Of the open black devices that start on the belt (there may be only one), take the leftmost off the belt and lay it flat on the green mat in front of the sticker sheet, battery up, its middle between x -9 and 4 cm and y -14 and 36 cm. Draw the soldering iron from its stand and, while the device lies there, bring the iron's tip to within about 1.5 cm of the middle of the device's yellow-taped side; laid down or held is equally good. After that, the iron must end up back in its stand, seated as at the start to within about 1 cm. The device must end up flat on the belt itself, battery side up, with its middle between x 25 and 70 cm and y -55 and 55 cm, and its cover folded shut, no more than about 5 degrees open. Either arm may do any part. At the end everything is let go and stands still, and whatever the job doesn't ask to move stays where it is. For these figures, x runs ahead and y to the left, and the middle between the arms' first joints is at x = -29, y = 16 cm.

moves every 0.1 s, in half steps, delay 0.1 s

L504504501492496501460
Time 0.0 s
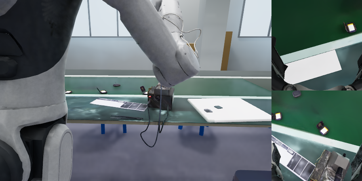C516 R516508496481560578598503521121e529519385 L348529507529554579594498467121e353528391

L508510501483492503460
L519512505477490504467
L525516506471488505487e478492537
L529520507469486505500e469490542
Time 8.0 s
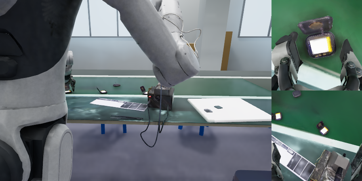C516 R516508496481560578598503521121e529519385 L390583527483588544593500537057e376517426

L502500500500500500460
L502500500500500500460
L502500500500500500460
L502470490
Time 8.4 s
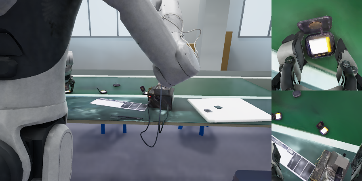C516 R516508496481560578598503521121e529519385 L390583527483588543593500537048e376517425

L500440478
L497428469
L496434461
L498462473
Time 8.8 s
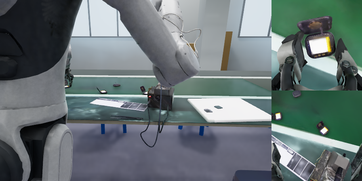C516 R516508496481560578598503521121e529519385 L390572522483589543593500538048e374520422

L499486494e506504489
Le511502494
hold
hold
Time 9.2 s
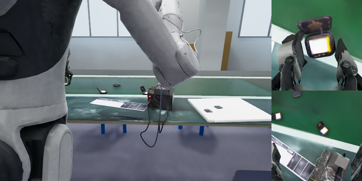C516 R516508496481560578598503521121e529519385 L391569520483588543593500537048e373521419

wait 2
L513500484500508500490
L528498466500516500490
L543498448500524500490
L548496443500526500490
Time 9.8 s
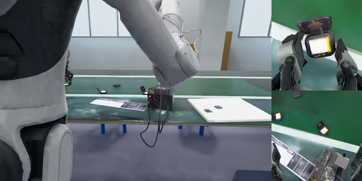C516 R516508496481560578598503521121e529519385 L394568516486588545595500530048e373523415

L543498448500522500490
L545498448500524500490e503514458
L547498445500526502490e503512454
L545500448498522500490
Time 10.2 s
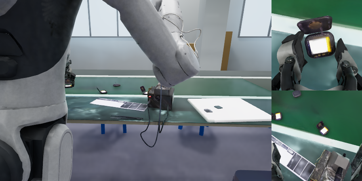C516 R516508496481560578598503521121e529519385 L403568506494588547599500513048e371526407

L545500448500524500490
L547500445500526500490
L545500448500524498490
L543502448500524498490
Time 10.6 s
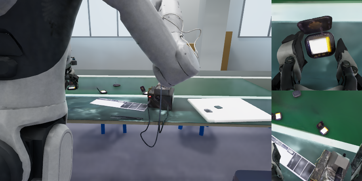C516 R516508496481560578598503521121e529519385 L411568495502588547600500496048e370528400

L545502445500526500490
L542502450498524500490e505504466
L542504452498524500490e507502467
L547506447500526500490
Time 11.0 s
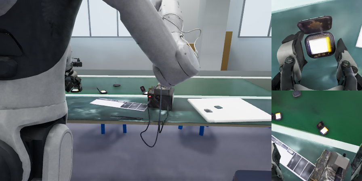C516 R516508496481560578598503521121e529519385 L420568485510588546598500479048e369529394

L542504452500522500490
L540506452500524500490
L545506447500528500490
L540508454500522500490
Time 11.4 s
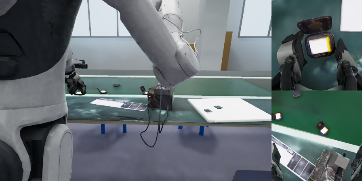C516 R516508496481560578598503521121e529519385 L428570476517588544593501462048e368529389

L540512456500520498490e502500474
L540518452500522498490e502500472
L541520450498522500490
L525512470498514500490
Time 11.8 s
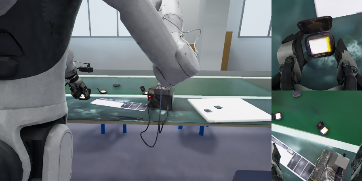C516 R516508496481560578598503521121e529519385 L436572467524588541586500448048e368529384

L515518480500506500490
L515526482500504500490
L514528478
L511522484500504500490
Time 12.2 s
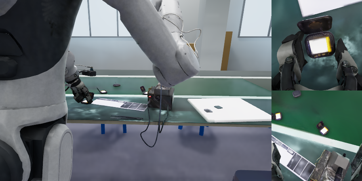C516 R516508496481560578598503521121e529519385 L439576463527588539583500444048e367529383

L510518487
L508516489500504502490
L508512491
L507510493e510498489
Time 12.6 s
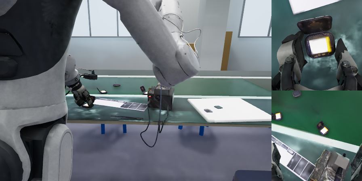C516 R516508496481560578598503521121e529519385 L441580460527588539582500442048e367529382

L507510493e510498489
L506512491498502500490
L503508496
L502502498
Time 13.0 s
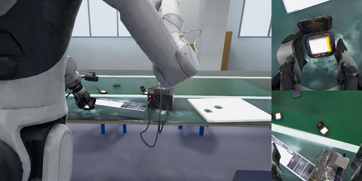C516 R516508496481560578598503521121e529519385 L442581459527588538581500441048e368529380

hold
hold
hold
R508508489495504503460 L502500500500500500528
R516514478489510508460 L502500500500500500528
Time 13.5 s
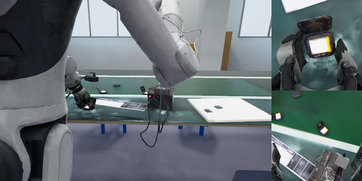C516 R517509496482561577598503521115e529518385 L442582459527588538581500441049e368529380

R524524465482516513460e527478470 L502474500500500500524
R531528458479520517470e537470461 L500448500500500500506
R538532453476522512482 L505426509502508498500
R536530455477520515492 L508424513502516498500
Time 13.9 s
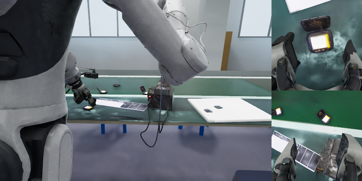C516 R521514489484568571599515508064e533515380 L442575459527589537580500440075e369529381

R521518471486512510500e525474472 L506446513502512498500
R525522470484516512500e532466467 L507476519500520498500e507500521
R535532457476520512500 L508496524500534500500e502500535
R538536451475522516500 L505502531500536502500
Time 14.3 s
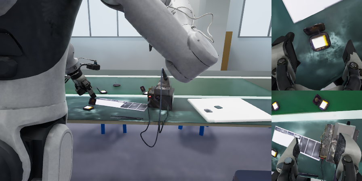C516 R526518482485576563597525493059e537511375 L444567461534588533569500428075e369529386

R536534453475522516500e519472469 L505504533500536502500
R536538453475522518500e524464465 L505504533500536502500
R542544454475522516500 L505502533502536502500
R539554460477520515500 L503502531502534502500
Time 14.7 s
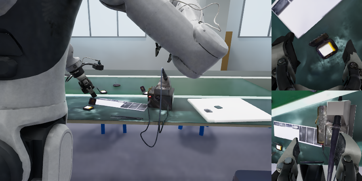C516 R533525472484584552590534474059e540507370 L447567466541589522547500412075e368528397

R535560469479518515500e512476476 L503502529500532500500
R526552478484514512500e518468477 L500504524500522500500e481488556
R519528485489506502500 L502504527500524502500e480482564
R505508493 L504504527502536502500
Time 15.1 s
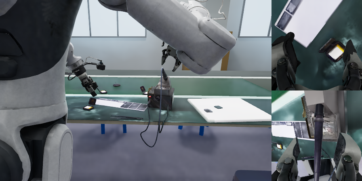C516 R539535467481588543584538460059e542503366 L448568471545588512527499404075e366526408

L507502532502538502500
Re518466487 L507504532502536502500
Re525456486 L509502530500538502500e488456585
R505502497 L509502530500538502500e488446589
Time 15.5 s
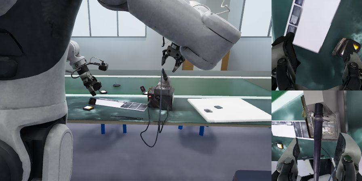C516 R539535467481588543583538460059e543500365 L450568475547588499499500400075e366521421

L499504534503536505500
L502502527502528502500
Re518458487 L507500519500522500500
Re520454487 L504500511500512500500e488456549
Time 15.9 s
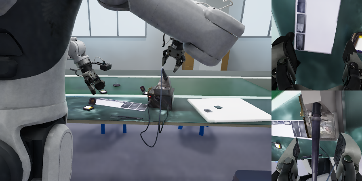C516 R539535467481588543583538460059e545497364 L451569480545589489475500403075e366512434

R505504497 L494504513501512504500e486454546
R500500500 L496506512501514504500
L497504516502516502500
Re511470492 L498502514502516502500e501426555
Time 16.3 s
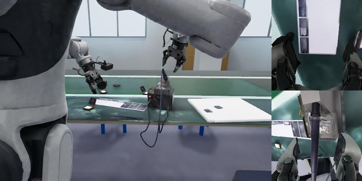C516 R540536466481589542584537459059e547493363 L453569482544588484466500406075e365503443

Re513468492 L493504519503516505500
L492504515503510505500
L492504509
Le501486508
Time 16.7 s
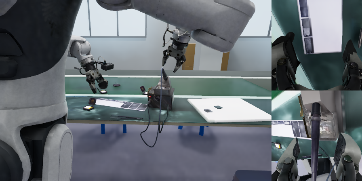C516 R539536467481589542584537459059e548490362 L452569484542589481458500409075e366492450

Le501488506
hold
hold
hold
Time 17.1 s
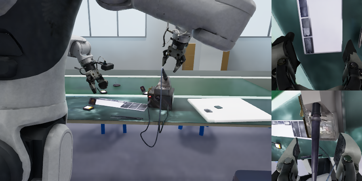C516 R539536467481589542584537459059e548489362 L452569484541589481458500409075e366491451

hold
hold
hold
hold
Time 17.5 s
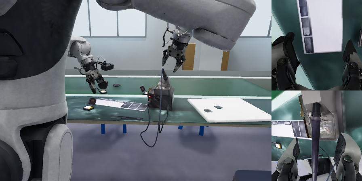C516 R539536467481589542584537459059e548489362 L452569484541589481458500409075e366491451

R491520505500502500483
R485534508500502500483
R479538505500502502490
R488522502
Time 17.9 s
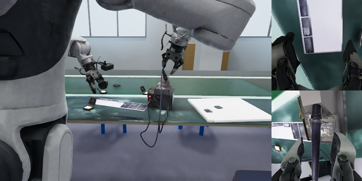C516 R538540468482588543583537458044e548489362 L452569484541589481458500409075e366491451

R489518502
R491518505
R489520502
R494516501
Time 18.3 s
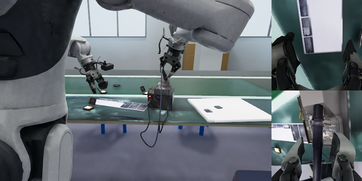C516 R536543469482588543583538458043e548490363 L452569484541589481458500409075e366491451

R496514501
R495512503
R495512503500502500500
R496512501
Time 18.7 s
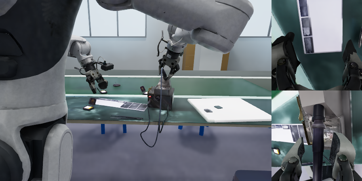C516 R535546469482588543583538458043e548491363 L452569484541589481458500409075e366491451

R496510501
R496506499
hold
hold
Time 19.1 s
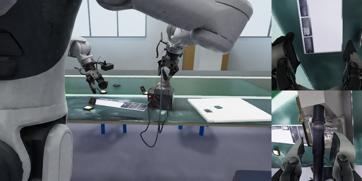C516 R534547469482588544582538458043e548491363 L452569484541589481458500409075e366491451

hold
R502504498500500500460
R502504498500500500460
R500498490500500500469
R495492481498500500481
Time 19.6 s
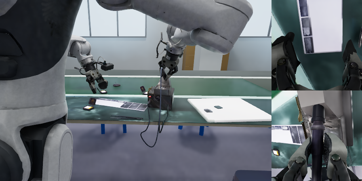C516 R534547469482588544582538458019e548491363 L452569484541589481458500409075e366491451

R489482466498500500481
R489476458500500500481
R486470447
R484466439
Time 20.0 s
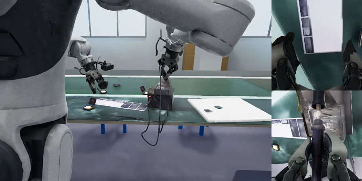C516 R532544462482589543583537458019e545492357 L452569484541589481458500409075e366491451

R488478460
R490478460
R486470447
R491476458
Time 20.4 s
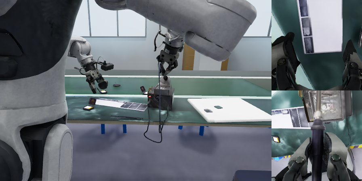C516 R529538452482589543582537457019e541493349 L452569484541589481458500409075e366491451

R469480481499490506490e504474486
R442478493496480510490e525464510
R456484497495484505490
R454490509495480507490
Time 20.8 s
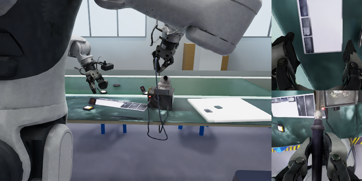C516 R522534448475588540583541463019e540489346 L452569484541589481458500409075e366491451

R438492518494472511490
R451494516494478509490
R451506504497482508490e525472530
R438516494497480508490e522470524
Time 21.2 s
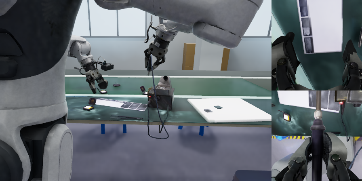C516 R512533451464587533585545473019e546487353 L452569484541589481458500409075e366491451

R427524486492476509490
R455514491495486505490
R459516487497490504490
R444522483497488506490
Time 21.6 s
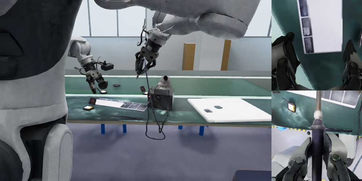C516 R501537449456586526585549481019e549483357 L452569484541589481458500409075e366491451

R431530475495484507490
R454518482497488504490
R457518481497488504490
R445526479499488506490
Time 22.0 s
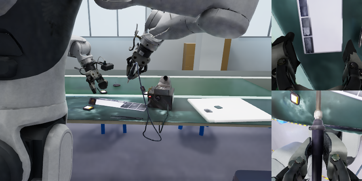C516 R491541445451585521585552487019e550482359 L452569484541589481458500409075e366491451

R434532471497486508490
R455520479497490504490
R457520479497490504490
R447526477497488506490
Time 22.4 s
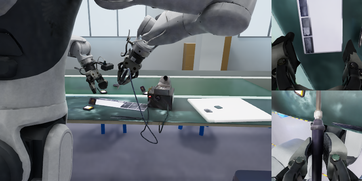C516 R481547441447583517583555492019e552480363 L452569484541589481458500409075e366491451

R436532469495486505490
R458520481498490502490
R459520479498488502490e514468563
R447526479497488506490e500522540
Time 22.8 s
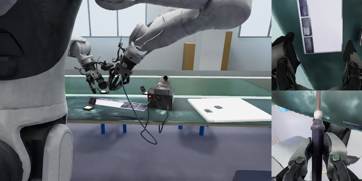C516 R471552437443581512582558496019e554477372 L452569484541589481458500409075e366491451

R449532476495486503490
R454518495501492506490
R463518506501496506490
R479526507
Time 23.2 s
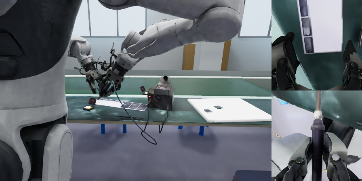C516 R462557433441580506580559501019e552485375 L452569484541589481458500409075e366491451

R481526507
R485522506
R489520504500498502490
R491516505
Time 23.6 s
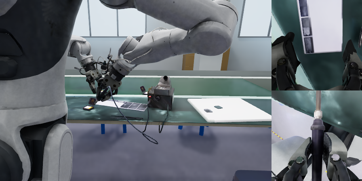C516 R459563434440580505580560501019e549493375 L452569484541589481458500409075e366491451

R493512503
R493510503
R494510501
R493508503
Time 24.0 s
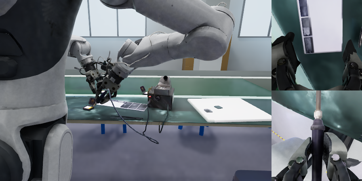C516 R458565434440580505580560502019e548496375 L452569484541589481458500409075e366491451

R493508503
R496506501
hold
hold
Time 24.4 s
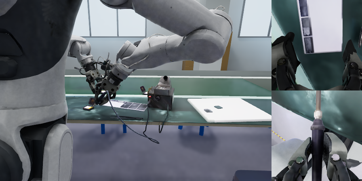C516 R457567435440580505580560502019e547498375 L452569484541589481458500409075e366491451

hold
hold
R505478497 L509522491
R509454491 L517542482500504500500
R531444499502502498490 L512548478
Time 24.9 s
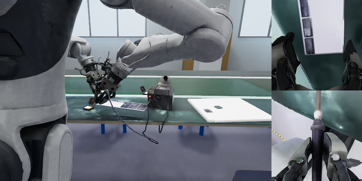C516 R457564434439579505579561501019e548495375 L453572484542589481458501409075e367491451

R550446506503506494490 L501540484e514496500
R555454509501506492490 L493536491e507490505
R559464512501506492490 L488516486
R564470516504508490490 L487496480
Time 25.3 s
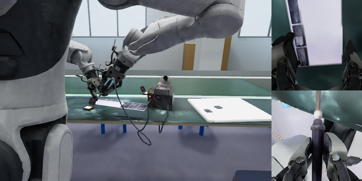C516 R465553437440580509580560498019e554481375 L454579481541589480457500410075e369492451

R565474512502508490490e488514435 L490486474
R566470517501514494490e477542419 L490484476e472478512
R565466527503516496490 L492484476e473472514
R561468526503514494490 L487486480
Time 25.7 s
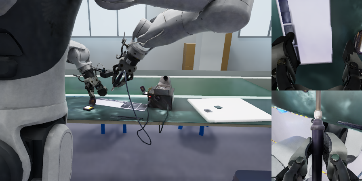C516 R478547440446583514583555494019e553479366 L452577476542589480458500409075e364490452

R562468528503514494490 L487490478
R564468529505514495490 L488494476
R564470529505514495490 L488496474
R565470525503514494490 L490500476e485486506
